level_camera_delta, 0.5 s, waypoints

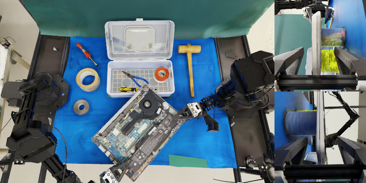R 161 725 128, -91 0 -40, 0 -100 0, 53. L -39 731 -50, 79 0 62, 0 100 0, 53. Camera 818, 0 94 33, 100 0 0

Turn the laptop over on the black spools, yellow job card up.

R502501461501555500501 L381496586501554501501
